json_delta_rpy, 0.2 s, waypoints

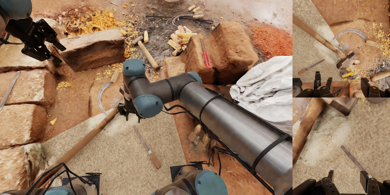R 303 -1 191, -25 3 -97, -26 -97 4, 54. L 478 250 449, -4 -46 -89, 100 -8 0, 56. Camera 87 4 844, 45 -11 -89, -10 -99 7

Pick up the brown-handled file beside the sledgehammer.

{"right": {"position": {"x": -76.2, "y": -43.7, "z": -62.3}, "rotation": {"roll": 0.4, "pitch": 4.5, "yaw": 21.5}}, "left": {"position": {"x": -0.1, "y": 0.1, "z": 0.3}, "rotation": {"roll": -0.1, "pitch": 0.0, "yaw": 0.1}, "grip": 0.65}}
